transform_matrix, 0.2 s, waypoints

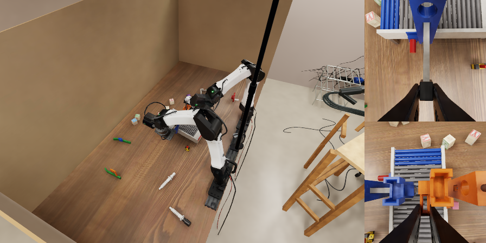R 318 -32 135, 64 -2 -77, -8 -100 -4, 13. L 363 155 120, 12 -50 -86, -98 7 -18, 16. Camera -65 832 1046, 31 -62 -72, -90 -44 0
right matrix: 0.766 -0.076 0.638 0.318 -0.081 -0.996 -0.022 -0.032 0.638 -0.035 -0.769 0.135; gripper: 0.013
left matrix: -0.144 -0.982 0.122 0.363 -0.866 0.065 -0.496 0.155 0.479 -0.177 -0.860 0.120; gripper: 0.016

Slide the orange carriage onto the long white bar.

right matrix: 0.770 -0.085 0.633 0.318 -0.073 -0.996 -0.044 -0.039 0.634 -0.012 -0.773 0.117; gripper: 0.000
left matrix: -0.144 -0.982 0.121 0.363 -0.866 0.066 -0.496 0.155 0.479 -0.176 -0.860 0.120; gripper: 0.000
